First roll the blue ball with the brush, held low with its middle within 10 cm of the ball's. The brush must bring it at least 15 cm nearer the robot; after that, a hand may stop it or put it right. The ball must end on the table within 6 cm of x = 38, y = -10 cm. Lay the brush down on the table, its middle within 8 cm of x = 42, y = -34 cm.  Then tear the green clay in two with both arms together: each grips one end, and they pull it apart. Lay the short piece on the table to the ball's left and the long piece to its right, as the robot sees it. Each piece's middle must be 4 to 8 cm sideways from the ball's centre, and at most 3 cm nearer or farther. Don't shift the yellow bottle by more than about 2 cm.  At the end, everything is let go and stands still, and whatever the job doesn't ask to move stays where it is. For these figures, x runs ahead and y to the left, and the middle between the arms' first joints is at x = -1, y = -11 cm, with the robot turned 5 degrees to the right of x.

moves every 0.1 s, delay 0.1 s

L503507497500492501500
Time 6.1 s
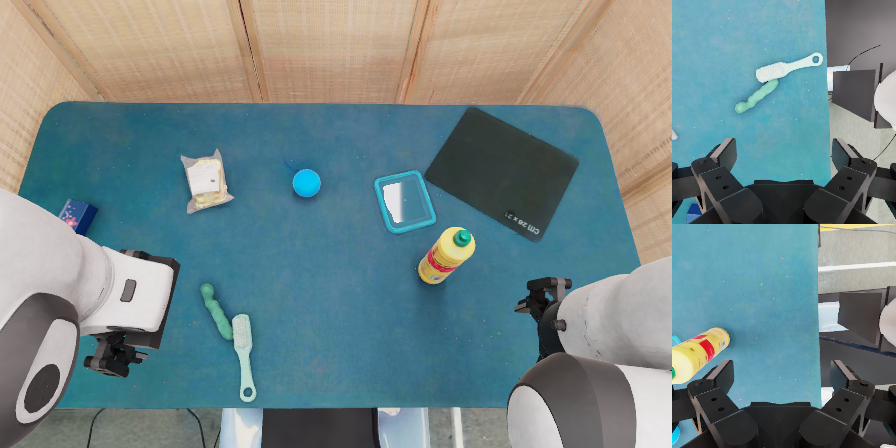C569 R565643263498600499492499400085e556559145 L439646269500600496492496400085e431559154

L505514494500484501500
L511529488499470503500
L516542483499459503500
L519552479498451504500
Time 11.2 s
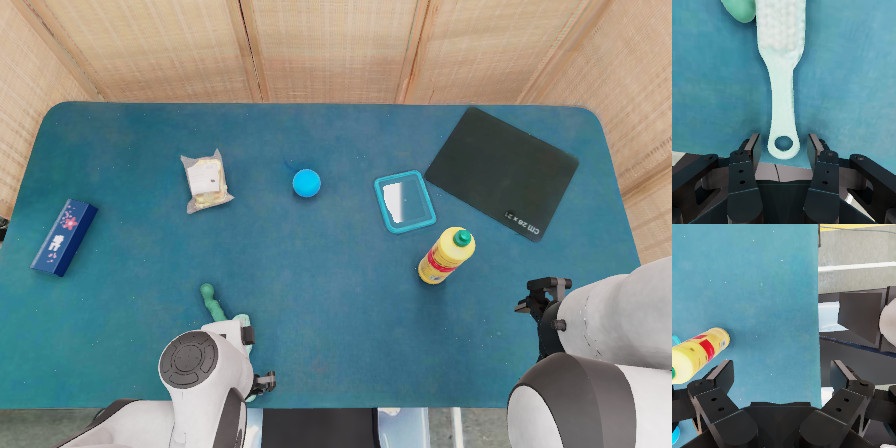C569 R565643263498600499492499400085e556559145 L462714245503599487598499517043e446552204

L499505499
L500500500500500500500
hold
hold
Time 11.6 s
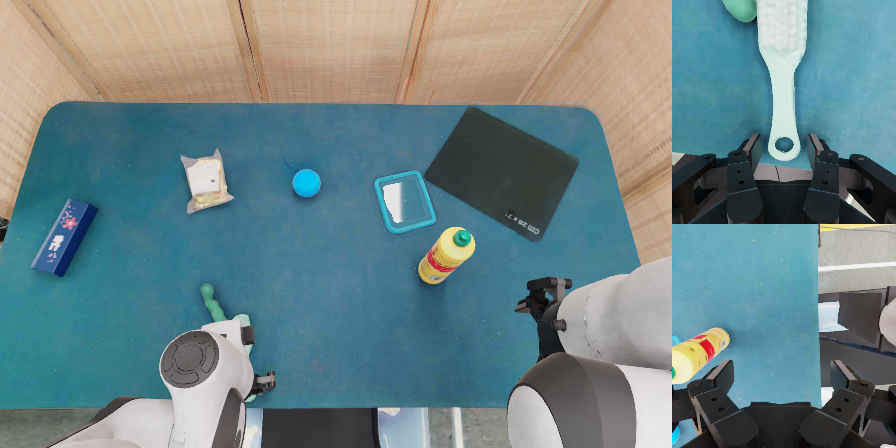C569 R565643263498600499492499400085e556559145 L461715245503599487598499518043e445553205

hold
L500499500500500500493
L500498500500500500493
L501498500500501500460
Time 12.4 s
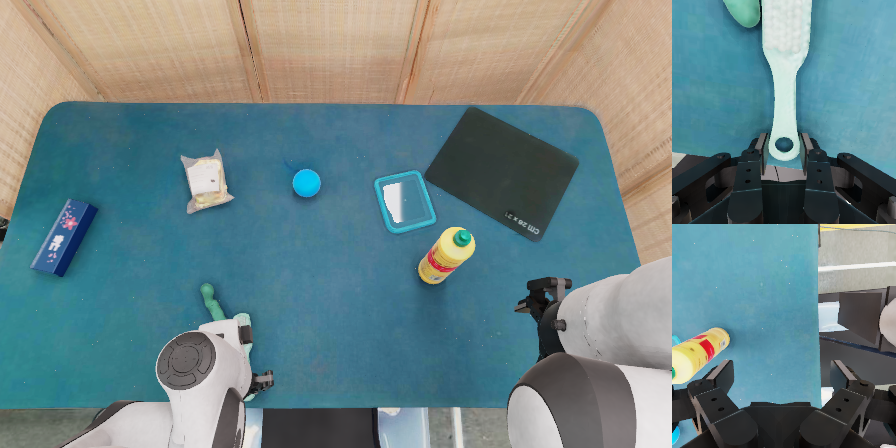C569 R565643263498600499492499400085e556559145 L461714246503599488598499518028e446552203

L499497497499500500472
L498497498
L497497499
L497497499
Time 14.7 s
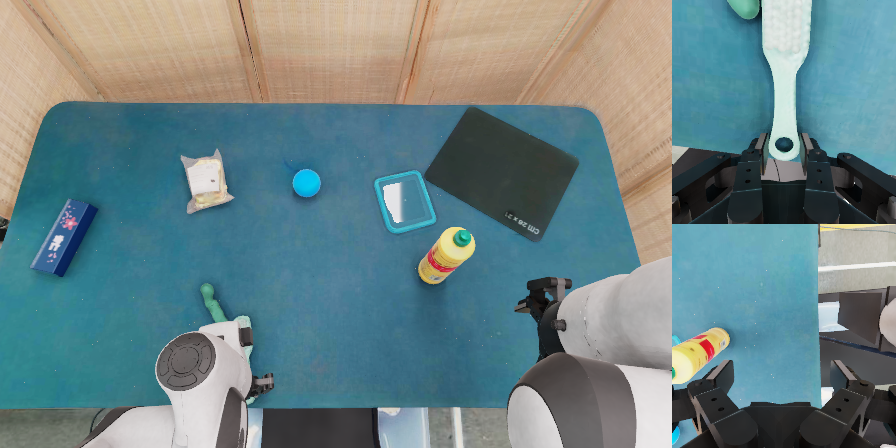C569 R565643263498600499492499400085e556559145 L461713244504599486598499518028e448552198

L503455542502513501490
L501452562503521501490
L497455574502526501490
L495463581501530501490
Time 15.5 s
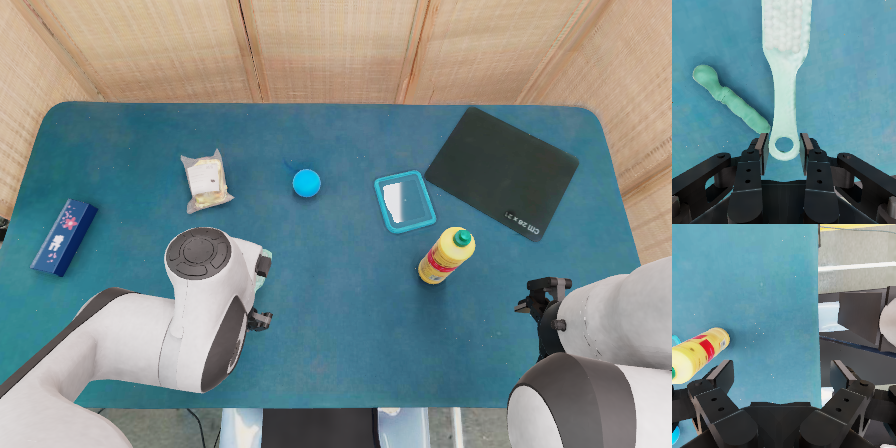C569 R565643263498600499492499400085e556559145 L458693278493599490596504472028e448552197

L509503588495536496490
L508506589495535496490
L506508591496534496490
L504510591496532497490
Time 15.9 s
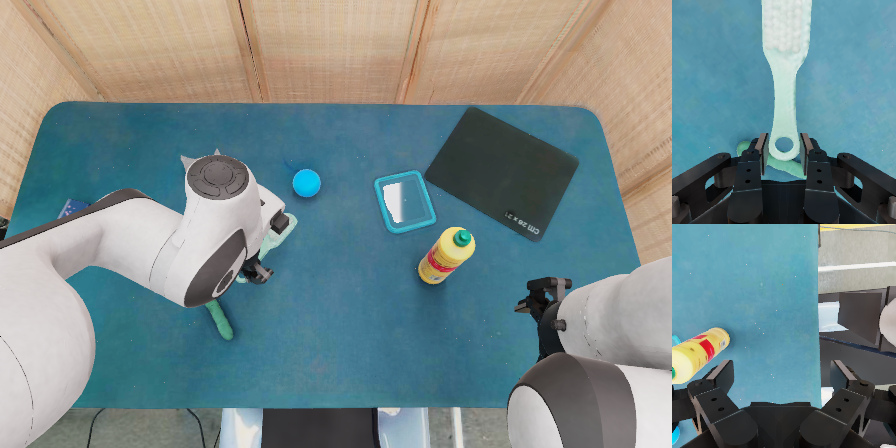C569 R565643263498600499492499400085e556559145 L459690301490599492579503438028e433556218

L503511591497531499490
L503513591497530500490
L503514592498529501490
L502516593498527501490
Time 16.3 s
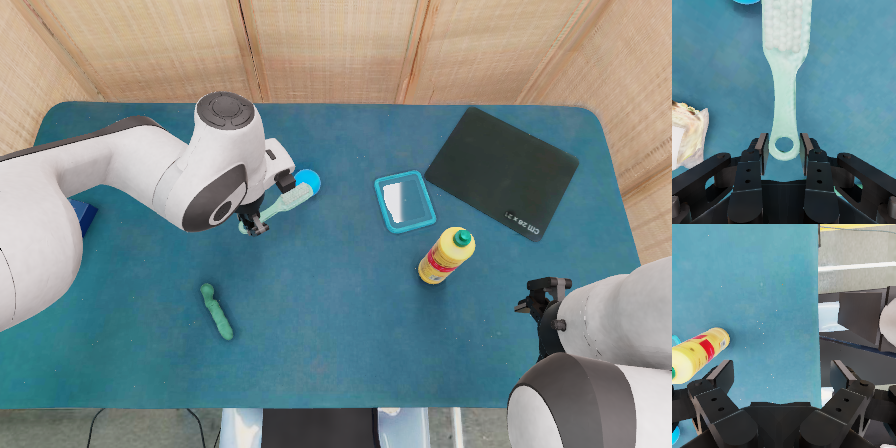C569 R565643263498600499492499400085e556559145 L459690325490599494555500416028e423566236

L500517594498526501490
L499518590499523502490e510564559
L498519586499521502490e516565554
L498518575499518503490
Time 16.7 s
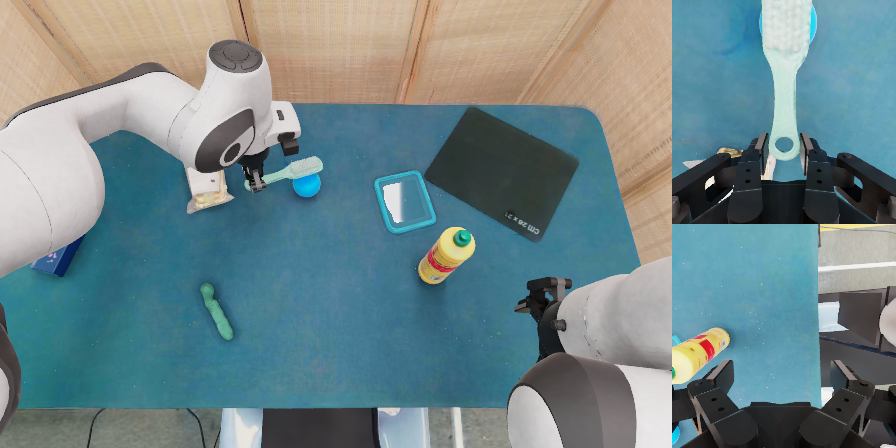C569 R565643263498600499492499400085e556559145 L460691349490599496531499405028e421580251

L498517565500516503490
L498514551500511504490
L496512540500508504490
L495510528500504504490
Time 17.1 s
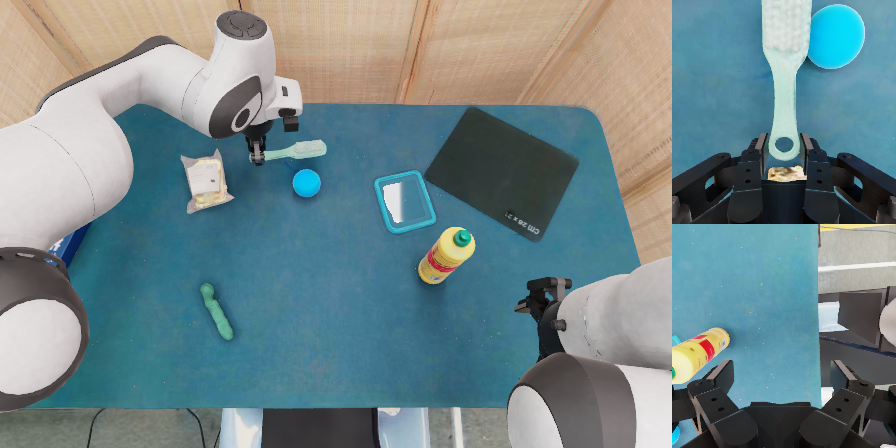C569 R565643263498600499492499400085e556559145 L460694364491600497516498401028e424591260

L495508520501502504490
L495507514501501504490
L495506510501501505490
L495506509501501505490
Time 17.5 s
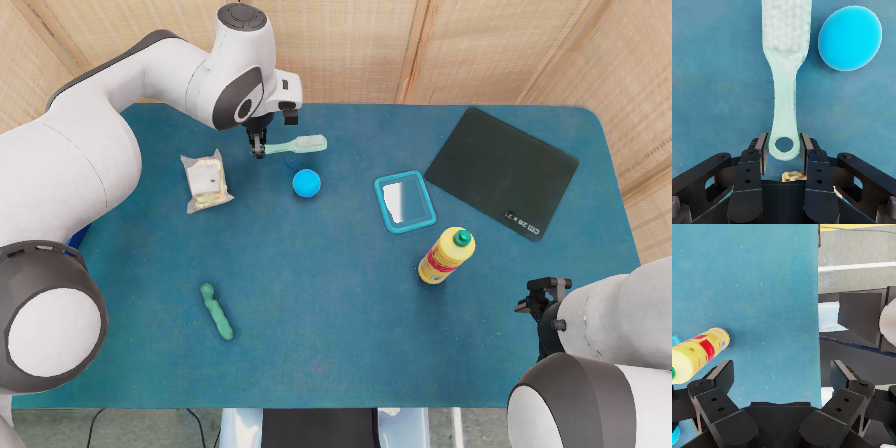C569 R565643263498600499492499400085e556559145 L460695368491600497513498401028e426596262

L495506508501500505490
L496506507501500504490
L498505505
L498503503
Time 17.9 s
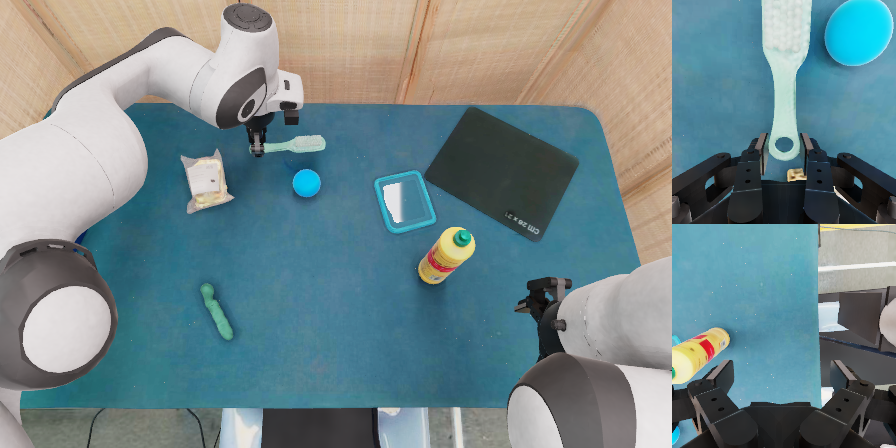C569 R565643263498600499492499400085e556559145 L459696369488599498512499401028e427597263

hold
hold
L499498499
L500498499
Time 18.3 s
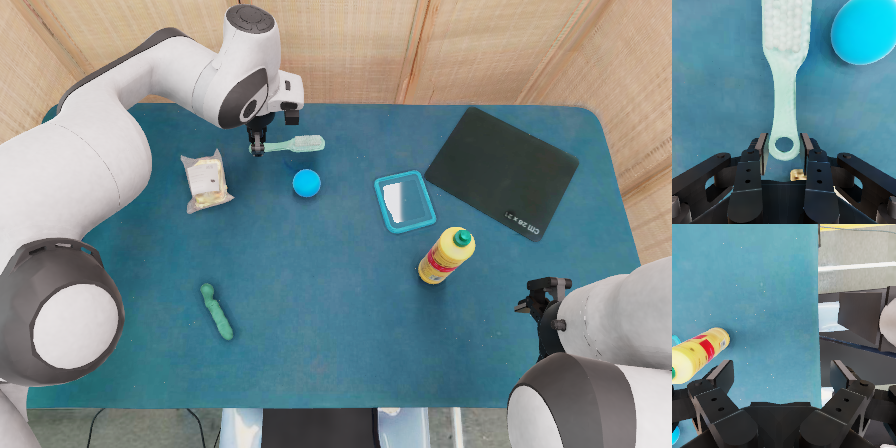C569 R565643263498600499492499400085e556559145 L459697370487599498512499401028e427599264

L500499498
L501499498
L501499498
L501499498
L501499498
L501499498
L501499498
L500499498
L500499498
L500499498
L500499498
L500499498
L500499498
L499499498
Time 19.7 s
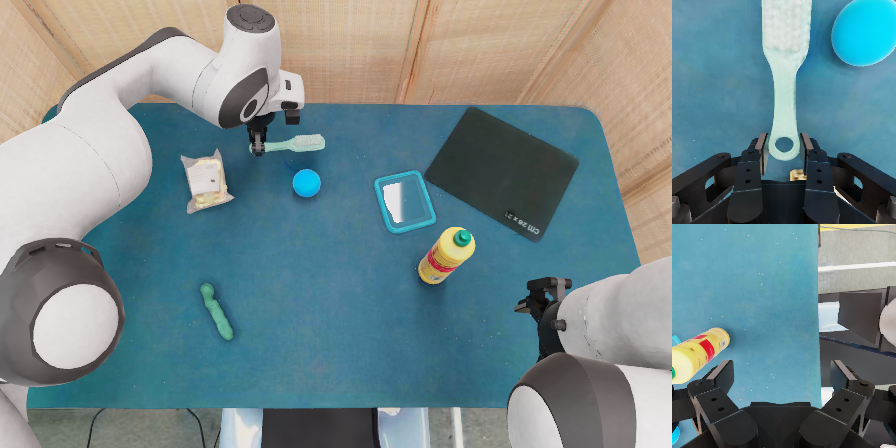C569 R565643263498600499492499400085e556559145 L459696370487599498513500401028e427598264

hold
hold
hold
hold
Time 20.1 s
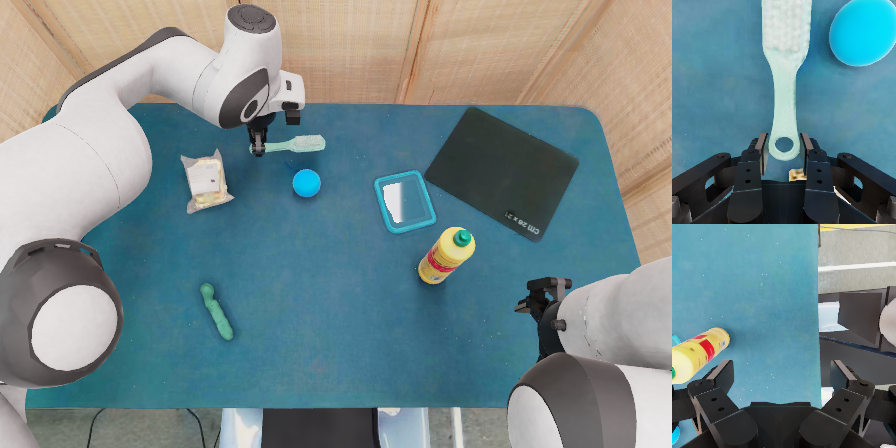C569 R565643263498600499492499400085e556559145 L459696370487599498513500401028e427598264

hold
hold
hold
hold
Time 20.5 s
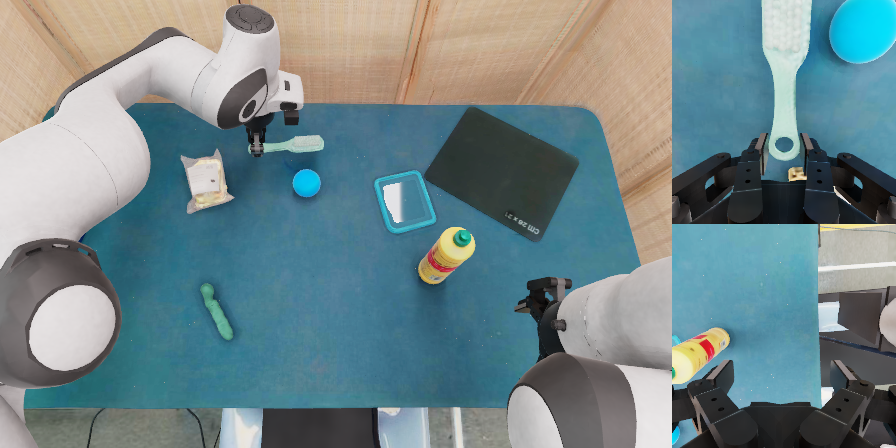C569 R565643263498600499492499400085e556559145 L459696370487599498513499401028e427598264

L502500501
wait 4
L500511498
L500521495
L500534496
L499543498
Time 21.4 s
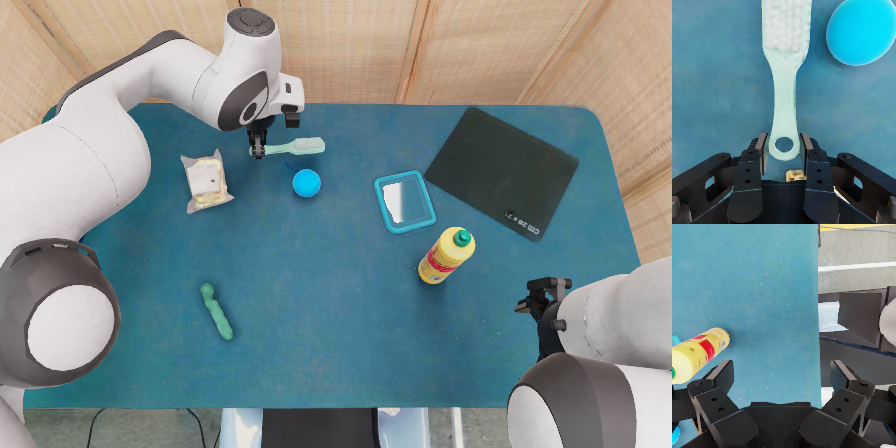C569 R565643263498600499492499400085e556559145 L459698369487599497513499401028e427598264

L500544495
L500542492
L502530484
L502518478
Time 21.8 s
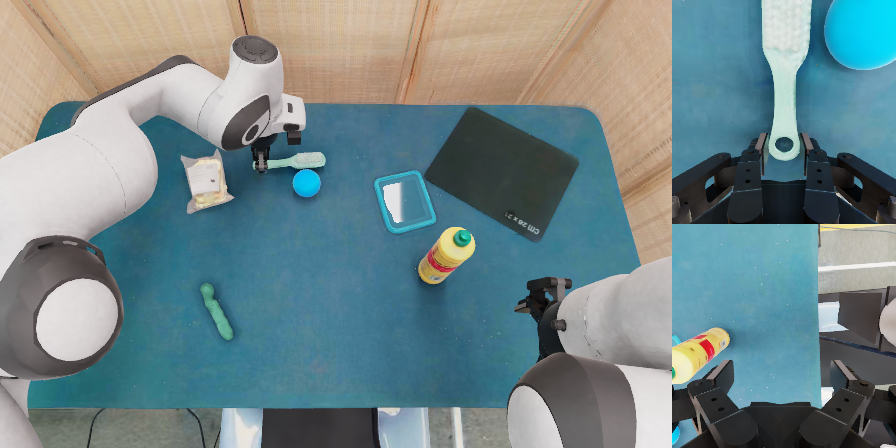C569 R565643263498600499492499400085e556559145 L459709365488599497513498401028e426600265

L501508474
L500500470
L499496467
L499495465
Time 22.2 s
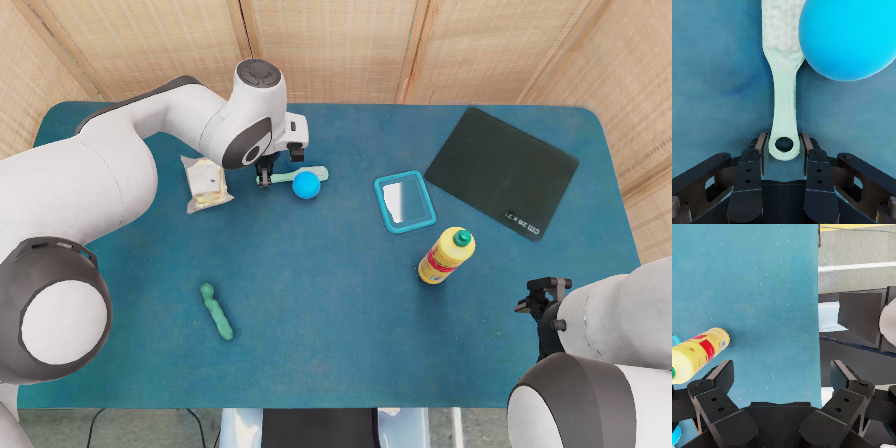C569 R565643263498600499492499400085e556559145 L461713359488599497513498401028e424598263

L499496467e500470483
L499496470e501473484
L498497475
L497497479
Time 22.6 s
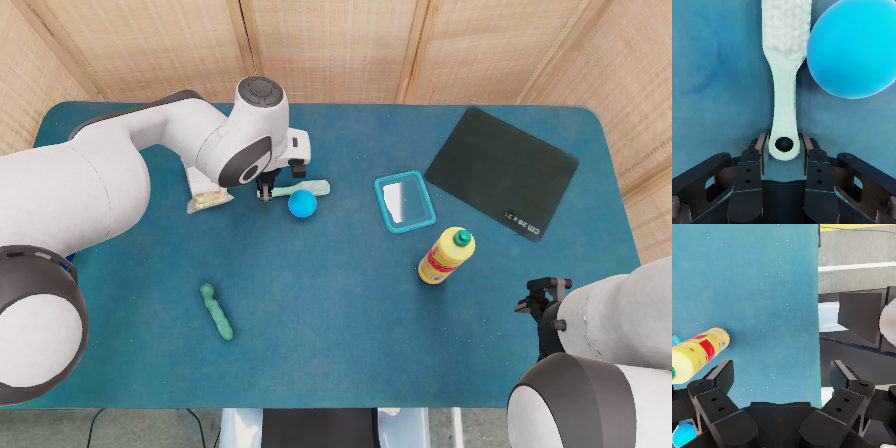C569 R565643263498600499492499400085e556559145 L462713350488599497512499401028e423591260

L496497487
L495498493
L495498498
L496499501
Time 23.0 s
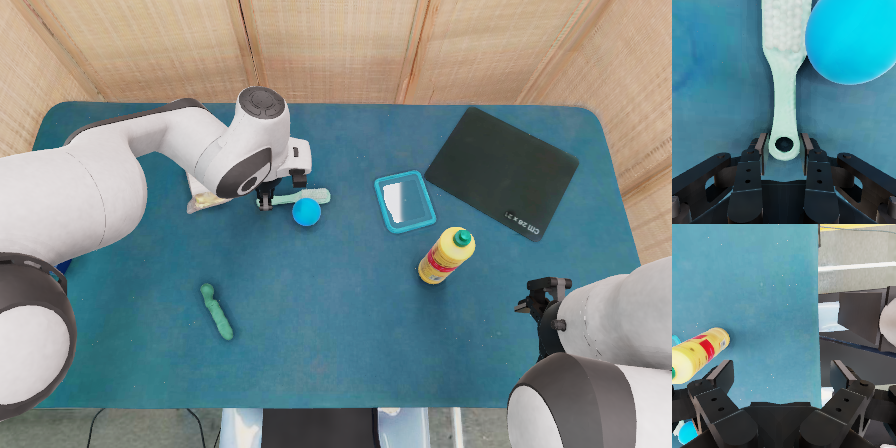C569 R565643263498600499492499400085e556559145 L462712345487599497512499401028e423588257

L497500502
L497500502
L498500501
hold
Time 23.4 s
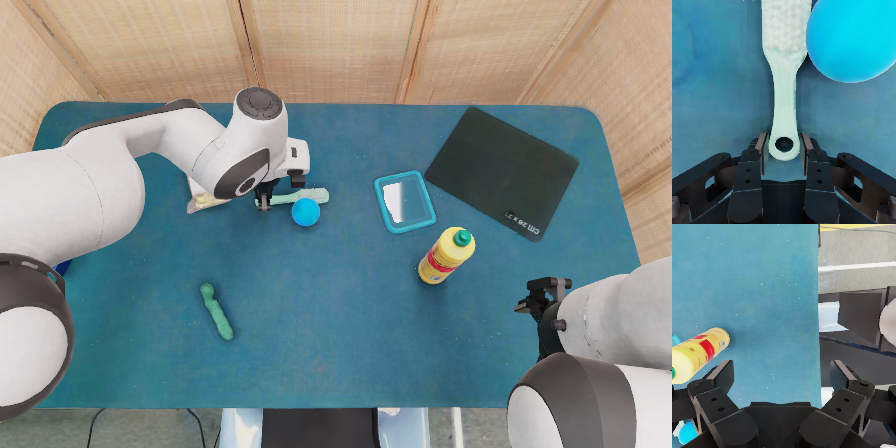C569 R565643263498600499492499400085e556559145 L461712345487599498513499401028e423587257

hold
L502499500
L502499500
hold
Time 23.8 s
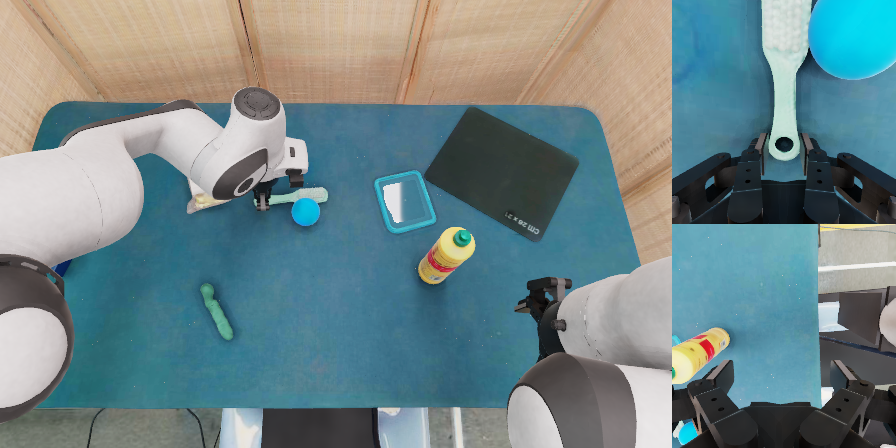C569 R565643263498600499492499400085e556559145 L461712345487599498513500401028e423587257

hold
hold
hold
hold
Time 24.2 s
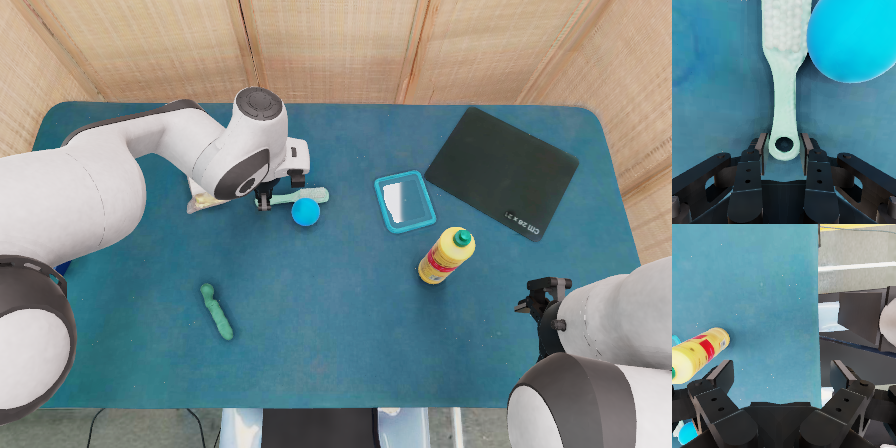C569 R565643263498600499492499400085e556559145 L462712345487599498513500401028e424587257

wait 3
L502500492500499500490
L503500484500498500490
L504500475500496500490
L504499469500495500490
L503498465500495500490
L502497464500495500490
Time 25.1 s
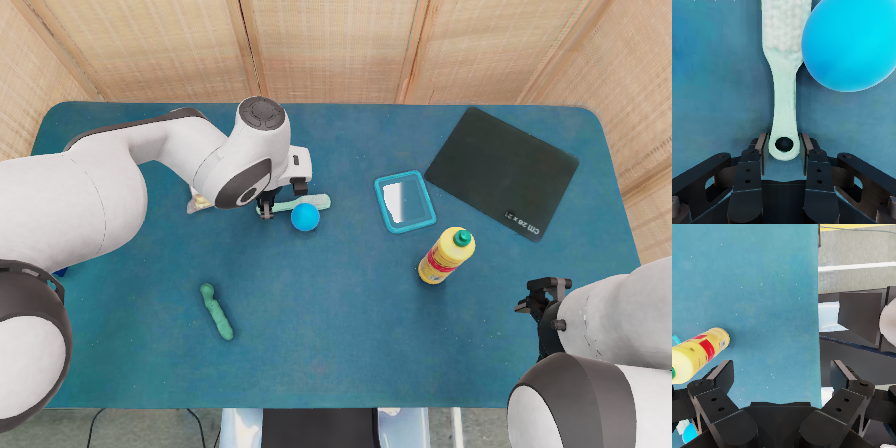C569 R565643263498600499492499400085e556559145 L463713340487599497516499401028e424584255

L502497464501495500490
L502497464501496500490
L503497464
L503496464
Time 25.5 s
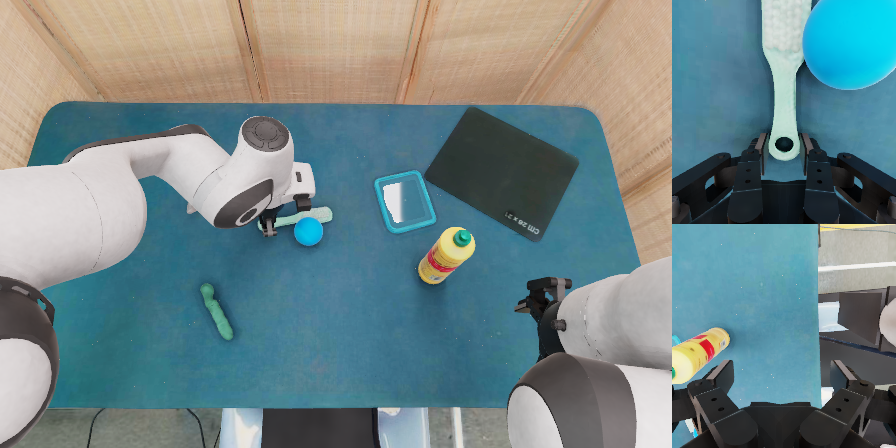C569 R565643263498600499492499400085e556559145 L464713331486599496520499402028e425579251

L504496465
L505496466
L505496469
L505496472
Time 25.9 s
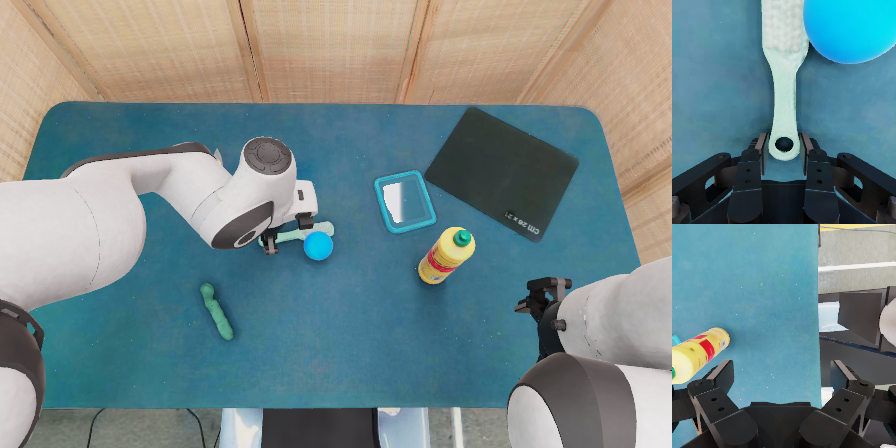C569 R565643263498600499492499400085e556559145 L466713321486599496521499402028e426575248

L504496477
L503496480
L502496487e502491491
L502497492e501494493
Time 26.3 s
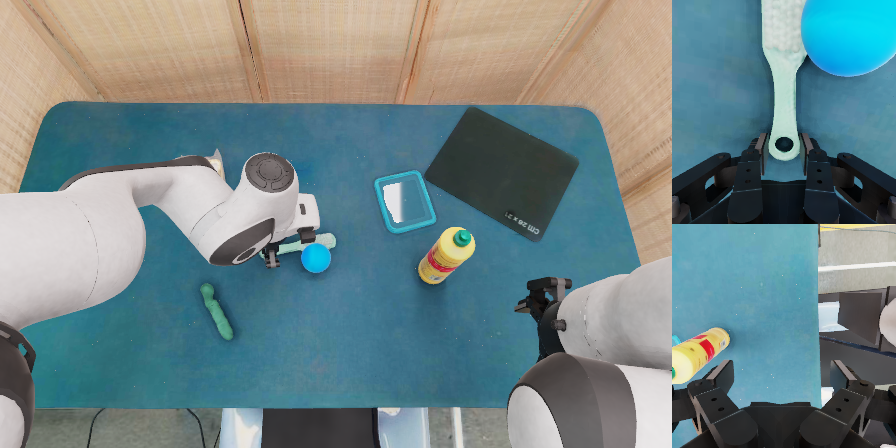C569 R565643263498600499492499400085e556559145 L466713315486599496521499402028e427572245

L502497496
L501498498
L501499498
L502499498
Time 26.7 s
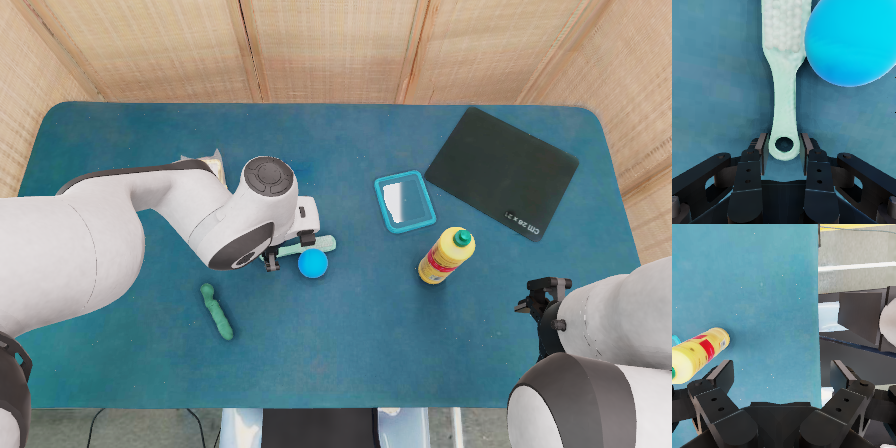C569 R565643263498600499492499400085e556559145 L467712314486599497522500402028e427571244

L501499499
hold
hold
hold
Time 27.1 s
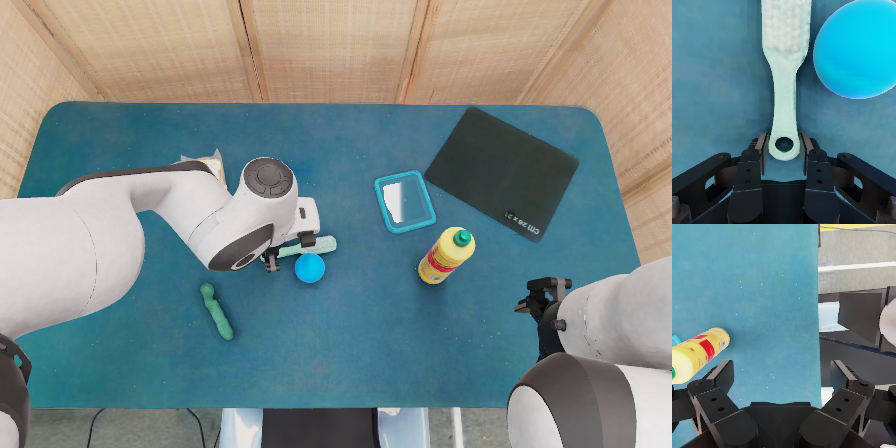C569 R565643263498600499492499400085e556559145 L467712314487599497521500402028e427571243

L502500491
L503500482500499499490
L505500474
L505499469500497499490
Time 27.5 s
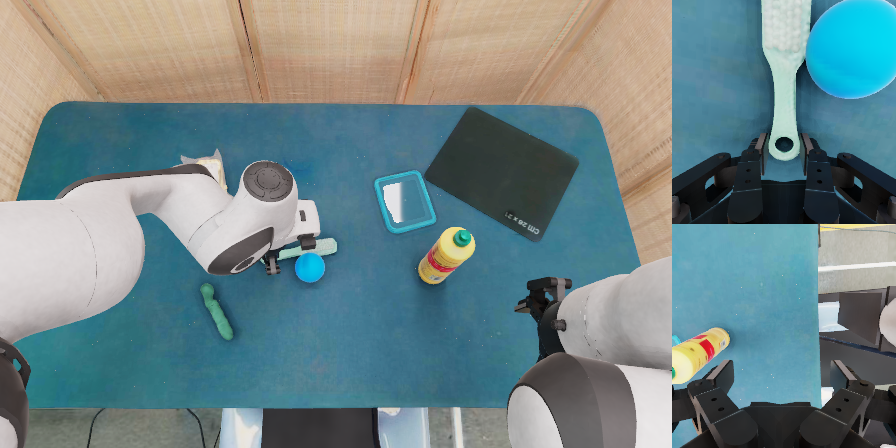C569 R565643263498600499492499400085e556559145 L467712312487599497521500402028e428570242

L506497467
L506497467
L505496471
L504496474
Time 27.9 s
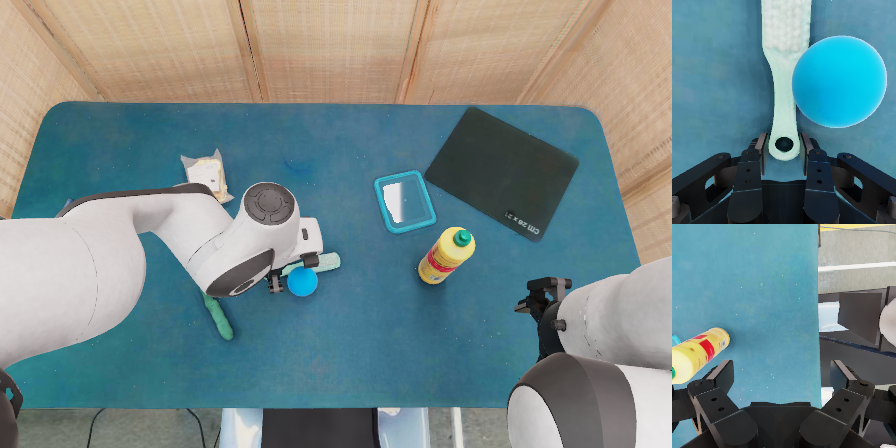C569 R565643263498600499492499400085e556559145 L469713303488599496523499403028e429567239

L503497479
L503497483
L502498489
L502498494
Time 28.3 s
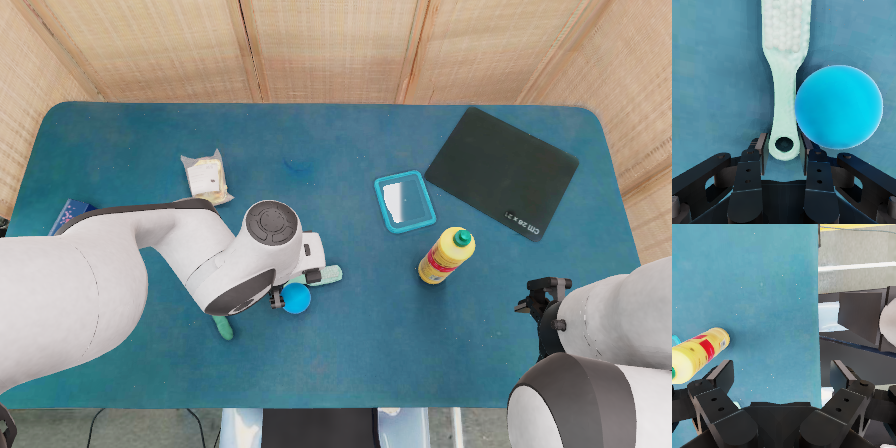C569 R565643263498600499492499400085e556559145 L470712296488599497523499403028e430565236

L502498498
L502498500
L502498501
L502499500
